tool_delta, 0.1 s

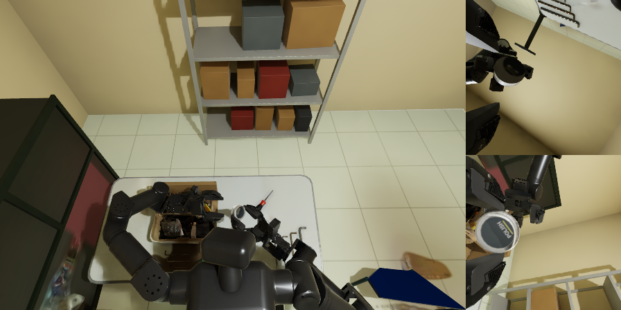R -3 1076 442, -71 3 70, 69 23 69, 68. L -54 1074 457, 99 -8 -14, -1 -87 49, 82. Camera 1392, -2 82 57, 100 2 0

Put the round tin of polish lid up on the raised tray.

R498512496502488495489 L500500499500500500500
